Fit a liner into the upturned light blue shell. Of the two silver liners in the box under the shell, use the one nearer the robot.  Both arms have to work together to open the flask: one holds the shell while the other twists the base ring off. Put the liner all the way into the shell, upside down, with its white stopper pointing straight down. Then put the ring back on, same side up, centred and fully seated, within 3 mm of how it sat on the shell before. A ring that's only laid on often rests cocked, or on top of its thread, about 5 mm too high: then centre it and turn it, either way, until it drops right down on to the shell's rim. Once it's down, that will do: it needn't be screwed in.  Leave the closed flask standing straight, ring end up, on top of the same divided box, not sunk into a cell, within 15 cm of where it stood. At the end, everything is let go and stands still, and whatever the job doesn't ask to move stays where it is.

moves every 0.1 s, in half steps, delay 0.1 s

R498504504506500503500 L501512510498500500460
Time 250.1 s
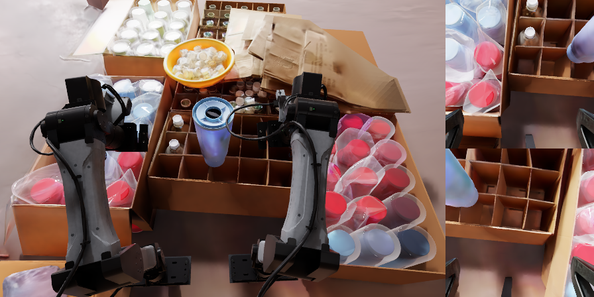C556 R540637350498589545600500505098 L437633348498586551600501501098

R493508507513498506500 L502524518498502500460
R484518516530494514500 L504558545494502499478
R477518525548490520500 L507586569492504501500
R467524540567482527500 L510610594492504501500
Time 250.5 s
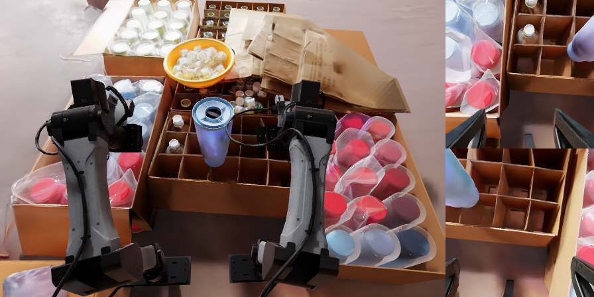C556 R540643349494587549600504505098 L438641352501588547600500499059

R458522559581474531500 L506620608494502501500
R450530576589462530500 L503618615498500502500
R444526588595452528500 L502616621499500504500
R440528591593440528500 L504614622501500504500
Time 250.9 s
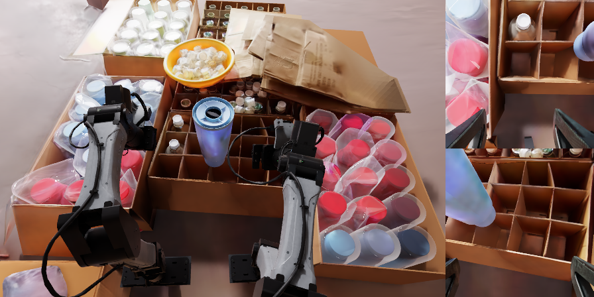C556 R534660354475566570597518518098 L440663367503592538600499495059

R436524589591432526500 L507618620499500504500
R432524586585424525500 L507620618498500502500
R431528578580418522500 L507620616498500502500
R433532568576416520500 L507614614500500502500
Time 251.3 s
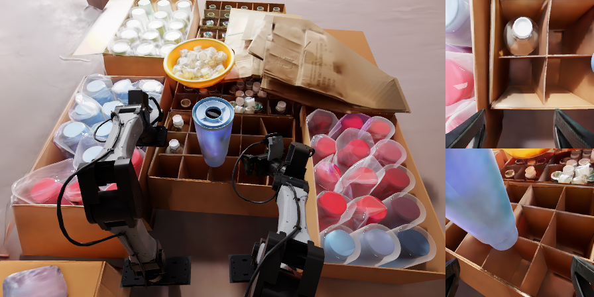C556 R526678365444540572583528549098 L442686383504595530600498493059

R436538558576414518500 L509606614504502502500
R438538546579418512500 L514600597506500503500
R440534541582420507500 L516600581506500503500
R447526536580430502500 L515578556506498503500
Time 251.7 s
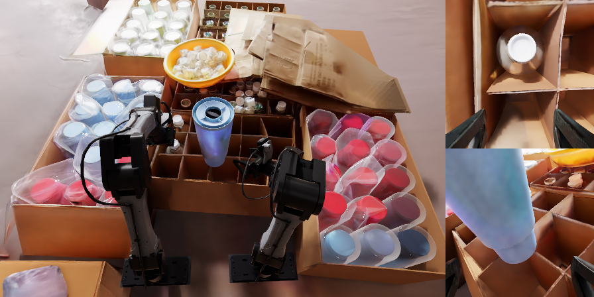C556 R518696375418517554557526578098 L445706396504596528600498491059

R452530526573438499500 L510554546508498503500
R462534513551454498500 L504522533510496503500
R469538506530468500500 L499502526510496501500
R480528497516480500500 L498498518506496501500
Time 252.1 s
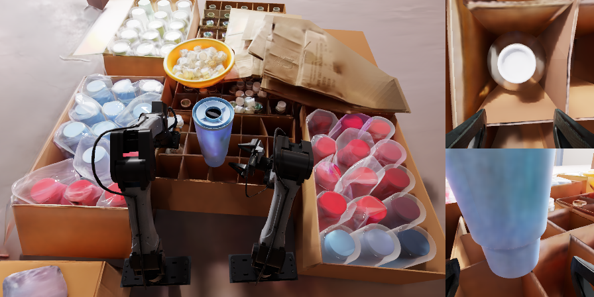C556 R513703381407505538538506592098 L446713400504596529600499490059

R489526494508486501500 L499500510
R493514493502490502500 L497500506
R495506495502492500500 L499500506
R495504493502492500500 L499500506
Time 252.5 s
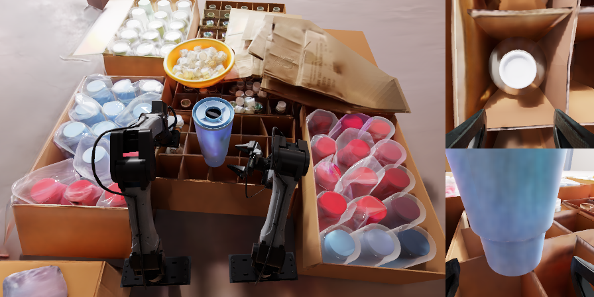C556 R511706381406504533533502594098 L446713401504595531600499491059

R495504493500494502500 L499502506
R495502495500494502500 L500504502
R495500495502494502500 L500504498
R495504495
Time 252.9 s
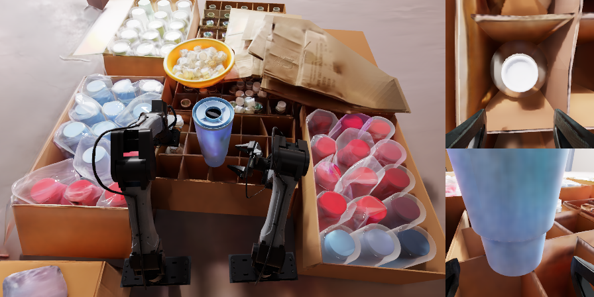C556 R511706381405503532533501595098 L446713402503595531600499492059

R497504496
R498502498
hold
hold
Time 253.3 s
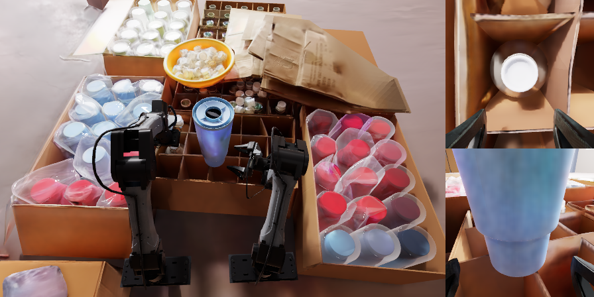C556 R511706380405503530530501595098 L446713402503595531600499492059

hold
hold
hold
hold
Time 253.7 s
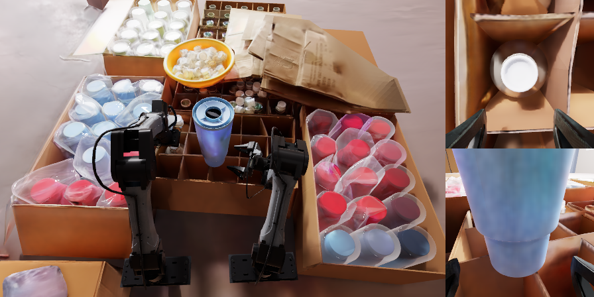C556 R511706380405503530530501595098 L446713402503595531600499492059

hold
R489504505 L501512508
R479508507 L502522518
R460514515500498498500 L502540534
R449516524500498498500 L502550545
R448514528 L503552543
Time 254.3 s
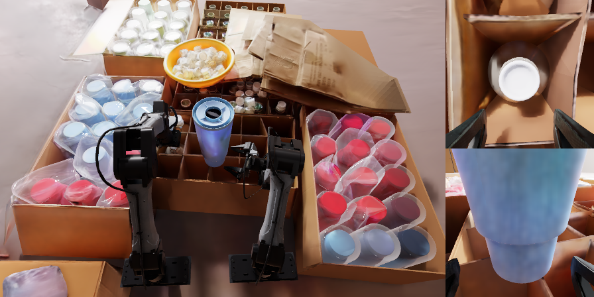C556 R505708381404503526527501596098 L446719405503595530600499492059

R452516528498502500500 L502548534
R465514522 L501544522
R475506521498506500500 L500544518
R480502518500506500500 L500540516
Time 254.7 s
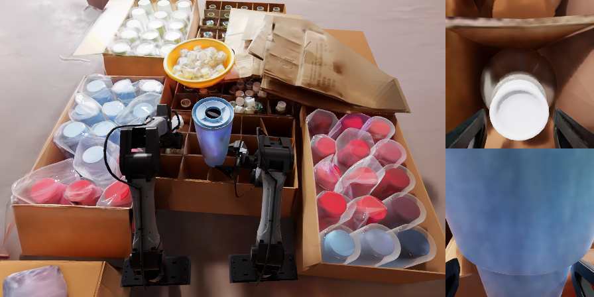C556 R497711384403503524525502597098 L446727408503596529600499492059

R480500518500506500500 L498540512
R482502516500506500500 L499530508
R482502512 L499520504
R491500509 L500510500
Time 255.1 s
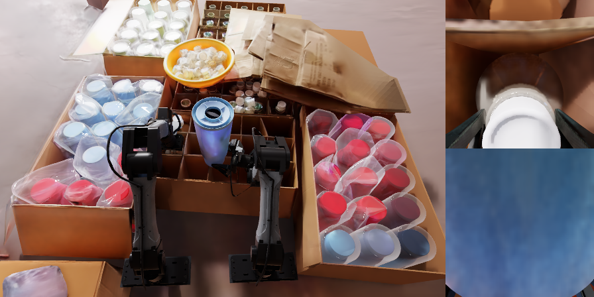C556 R494711385403503525525502597098 L446731409503595531600499492059

R495500507 L500508500
R497502506 L500508498
R499500506 L501508496
R499500506 L501510494
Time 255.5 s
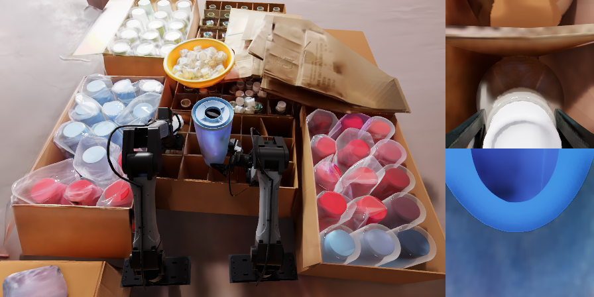C556 R493711385403503526526502597098 L446731410503595532600500492059

R499502506 L501508494
R499500504 L501506496
hold
hold
